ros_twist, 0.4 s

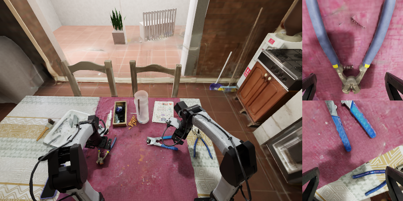R 318 -144 147, 4 12 -99, 81 -58 -3, 98. L 309 336 60, -1 0 -100, -13 -99 0, 98. Camera -47 29 855, 68 -2 -73, -4 -100 -1

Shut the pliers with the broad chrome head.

right_twist: {linear: {x: 0.028, y: 0.089, z: -0.069}, angular: {x: -0.13, y: 0.06, z: 0.46}}
right_gripper: {position: 0.098}
left_twist: {linear: {x: 0.001, y: 0.000, z: 0.000}, angular: {x: 0.00, y: 0.00, z: 0.00}}
left_gripper: {position: 0.098}
